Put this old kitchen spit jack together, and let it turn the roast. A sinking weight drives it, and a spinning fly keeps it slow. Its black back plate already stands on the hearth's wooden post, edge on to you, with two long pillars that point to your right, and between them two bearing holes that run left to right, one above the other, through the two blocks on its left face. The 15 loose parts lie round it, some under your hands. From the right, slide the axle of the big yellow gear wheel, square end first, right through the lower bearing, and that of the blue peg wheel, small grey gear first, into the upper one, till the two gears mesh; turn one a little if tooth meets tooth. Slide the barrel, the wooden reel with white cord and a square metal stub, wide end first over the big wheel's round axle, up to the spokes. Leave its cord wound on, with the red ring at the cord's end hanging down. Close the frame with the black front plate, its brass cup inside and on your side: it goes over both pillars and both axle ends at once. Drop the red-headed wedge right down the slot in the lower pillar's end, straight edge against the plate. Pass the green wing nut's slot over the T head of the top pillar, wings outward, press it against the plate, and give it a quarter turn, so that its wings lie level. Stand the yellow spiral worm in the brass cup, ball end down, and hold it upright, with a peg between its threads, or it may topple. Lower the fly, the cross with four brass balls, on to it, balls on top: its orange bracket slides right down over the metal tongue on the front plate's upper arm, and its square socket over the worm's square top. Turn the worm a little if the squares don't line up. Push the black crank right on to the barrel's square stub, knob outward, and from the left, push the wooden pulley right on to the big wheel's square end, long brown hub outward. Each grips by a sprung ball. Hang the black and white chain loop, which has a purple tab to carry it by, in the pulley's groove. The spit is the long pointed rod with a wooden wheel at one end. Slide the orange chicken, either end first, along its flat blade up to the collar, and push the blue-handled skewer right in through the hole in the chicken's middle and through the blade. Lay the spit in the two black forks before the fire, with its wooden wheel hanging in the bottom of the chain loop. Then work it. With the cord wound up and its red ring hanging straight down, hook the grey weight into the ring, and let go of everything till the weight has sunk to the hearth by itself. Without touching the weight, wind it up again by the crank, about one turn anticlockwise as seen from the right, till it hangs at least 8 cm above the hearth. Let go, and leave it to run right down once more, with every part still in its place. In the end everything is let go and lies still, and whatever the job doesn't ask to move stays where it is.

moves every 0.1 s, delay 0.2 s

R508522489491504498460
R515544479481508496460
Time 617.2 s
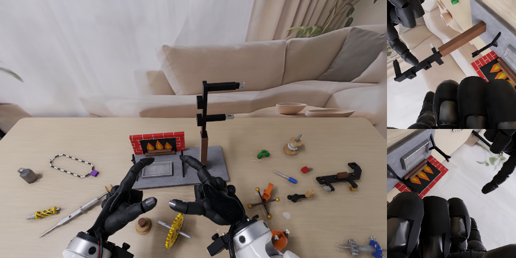C546 R491609305401498511489493401087e582594198 L480608305595483527477520595094e416589184

R518554472477509496462
R518550473478509496478
R518551474478510495493
R517550475478510496500
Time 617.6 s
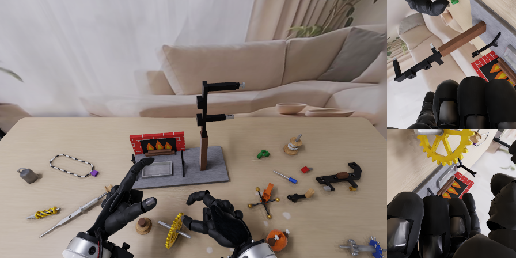C546 R498629296403509523476465409023e582592190 L480608305595483527477520595094e416589184

R509529485487505498500
R504509495496502499500
hold
hold
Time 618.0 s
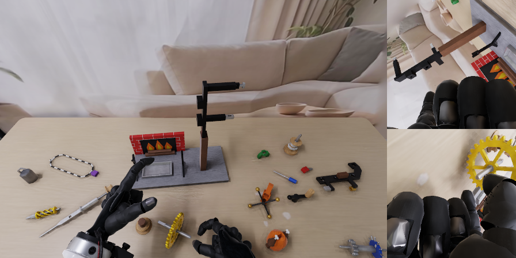C546 R502642290406518528466450420023e581590185 L480608305595483527477520595094e416589184

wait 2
R497500502
R494501502500499501500
R494501502
R494502502
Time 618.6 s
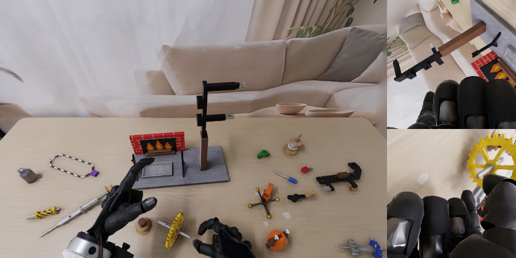C546 R502641290406518528466450420023e580591185 L480608305595483527477520595094e416589184

R493502502
R494502501
R494502501500500501500
R493502502
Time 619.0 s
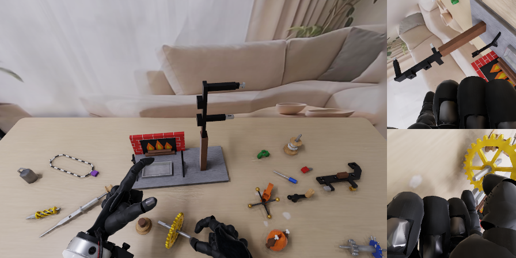C546 R500642291406517528467450420023e579592186 L480608305595483527477520595094e416589184

R494502502
R494502502
R493502502501499500500
R494502501
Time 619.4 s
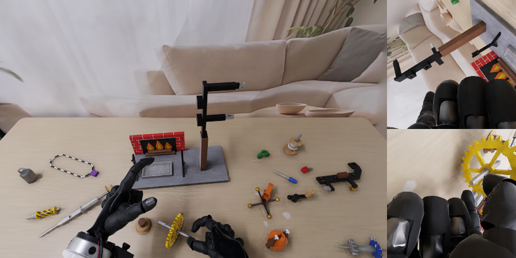C546 R497642292405516528467449420023e577593187 L480608305595483527477520595094e416589184

R494502501
R493502502
R493501502
R494502501
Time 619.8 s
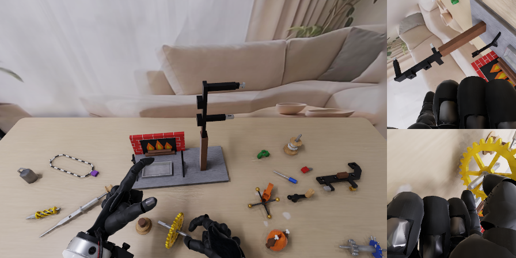C546 R495643293405516528468450420023e575593188 L480608305595483527477520595094e416589184

R493502501
R494502501
R494502502
R493502502
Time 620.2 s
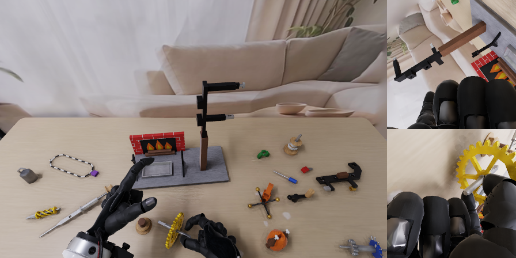C546 R493643293405516528468450420023e573594189 L480608305595483527477520595094e416589184

R494501501
R496501500
R499501500
hold
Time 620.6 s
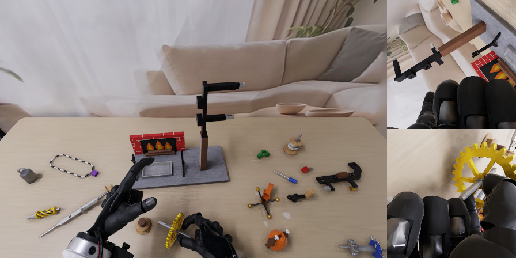C546 R491643294405516528468450420023e572595190 L480608305595483527477520595094e416589184

hold
R499501500500499500478
R499501500500499500478
hold
hold
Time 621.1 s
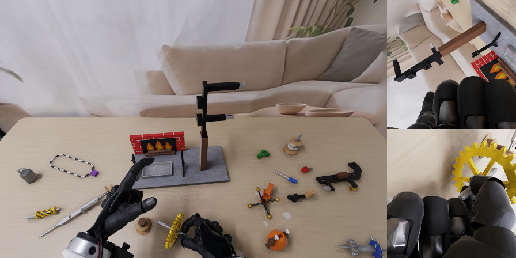C546 R491643294405516527468450419006e573595190 L480608305595483527477520595094e416589184

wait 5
R500486499
R500471500
R506457511504498501499
R514452520507497500499
R525453533510495499499
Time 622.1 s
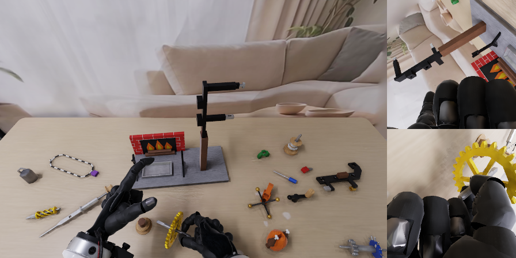C546 R491635294404516525471450419006e576594191 L480608305595483527477520595094e416589184

R528453539513493499499
R532454543514493498499
R531455542514493498499
R532457543515493497499
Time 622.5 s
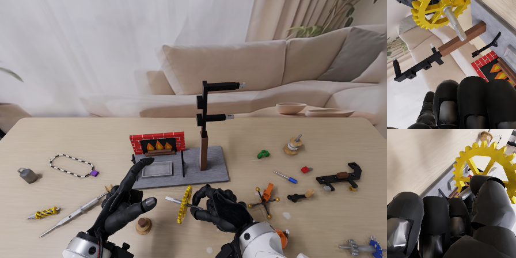C546 R501619307403515517479462410006e585592200 L480608305595483527477520595094e416589184

R534462544514493497499
R536467547514492498499
R538470549515492497499
R540478551516492497499
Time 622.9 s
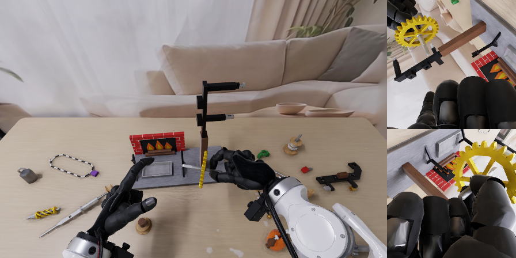C546 R513604324401515507491482402006e592589213 L480608305595483527477520595094e416589184

R540482552516492497499
R540487552515492497499
R538487551515492498499
R515492536510495498499
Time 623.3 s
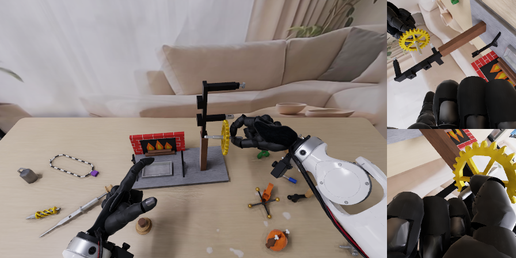C546 R528596343402518496505505400006e594585229 L480608305595483527477520595094e416589184

R494495521505498499499
R487496507503498500499
R495496503
R500497501
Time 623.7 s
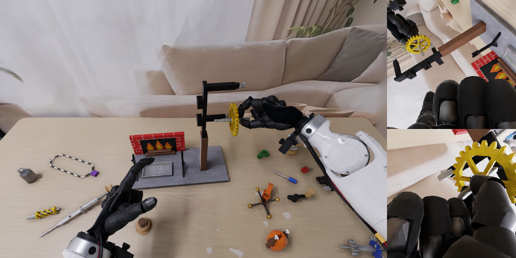C546 R530594353403521493511514402006e591582241 L480608305595483527477520595094e416589184

R500497501
R500497501
R499497501
R499497500
R499498500
hold
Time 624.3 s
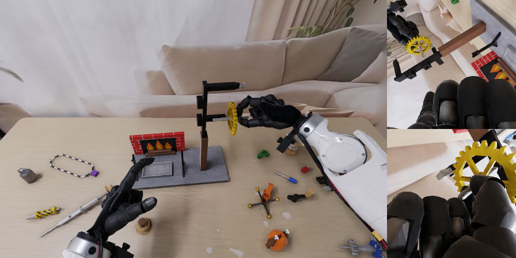C546 R530594353402521493510515402006e590582242 L480608305595483527477520595094e416589184

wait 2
R497499500
R494499500499499500499
R494500500
R493500500
R493501500
R493501499
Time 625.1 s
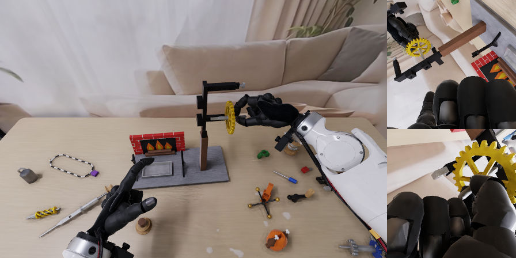C546 R528593353403521492511514402006e589582242 L480608305595483527477520595094e416589184

R493501499500499499499
R493501499
R493500499
R494500499
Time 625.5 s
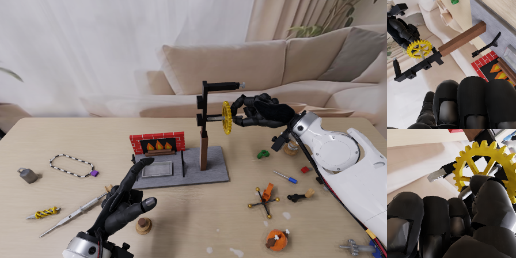C546 R526593353403521492512514402006e589582243 L480608305595483527477520595094e416589184

R493501499
R493501499
R491501498
R491501498
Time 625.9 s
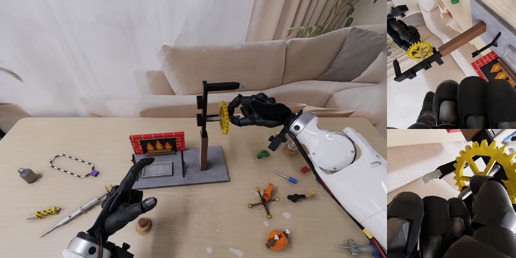C546 R523593353403522492512515402006e588583243 L480608305595483527477520595094e416589184

R493502498
R493502498
R492502498
R493502498
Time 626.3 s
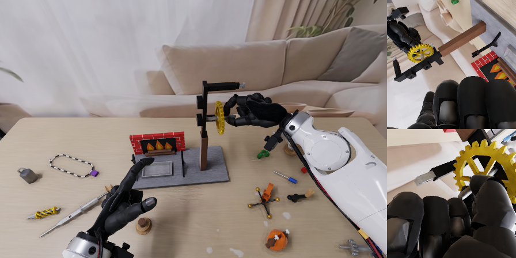C546 R521593353403522492512515402006e587583243 L480608305595483527477520595094e416589184

R493502498
R492502499
R492502498
R500500500
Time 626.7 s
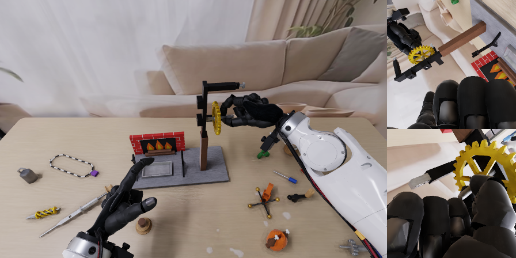C546 R519593353403522492512515402006e586584243 L480608305595483527477520595094e416589184

hold
hold
hold
hold
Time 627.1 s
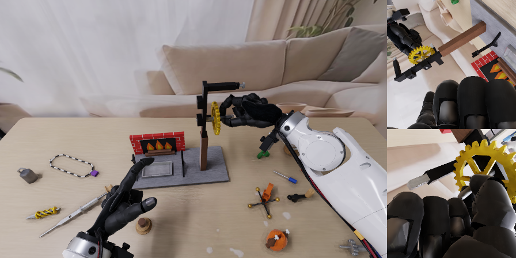C546 R519593353403522492512514402005e586584243 L480608305595483527477520595094e416589184

hold
R500500499
R499500499
R499501499
R497501498
R496501498
R494500498
R494501499
R494501499
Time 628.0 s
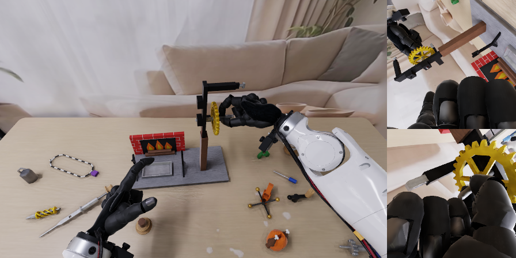C546 R518593352403522492512514402005e586584243 L480608305595483527477520595094e416589184

R495501499
R495501499
R495501499
R495501499
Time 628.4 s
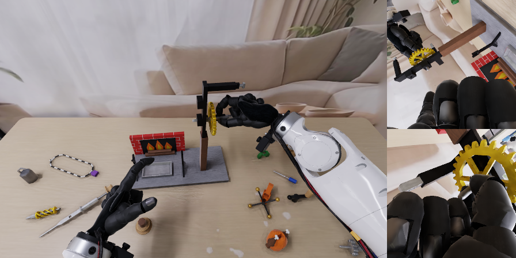C546 R516593352403522491512514402005e585584243 L480608305595483527477520595094e416589184

R495501499
R494501499
R493501498
R500500500
